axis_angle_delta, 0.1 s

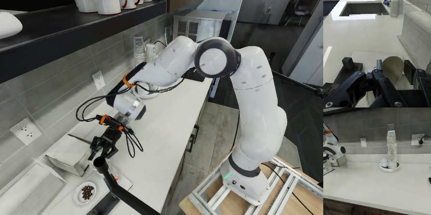R 406 524 153, -34 89 -31, 93 36 -1, 34. Camera -32 501 758, 57 -47 -67, -63 -78 0

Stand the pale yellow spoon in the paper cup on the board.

position: -0.1 0.0 -0.1; rotation: 0.02 -0.99 0.12 0.8; gripper: 0.1
